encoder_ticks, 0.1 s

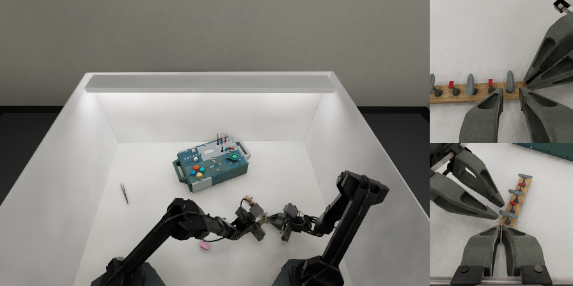R joints -30 33 59 -83 -55 -4, 264 -238 30, 42 70 -57, 85 -52 -1, 0. L joints -65 43 18 -19 -31 11, 274 -196 37, 50 -68 -54, -81 -59 0, 16. Camera -127 18 975, 67 -1 -74, -1 -100 1
1710,2420,2724,1104,1420,2006,0,1313,2540,2255,1832,1699,2178,16

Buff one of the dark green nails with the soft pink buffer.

1761,2328,2738,1062,1418,2108,15,1297,2448,2375,1772,1684,2197,27
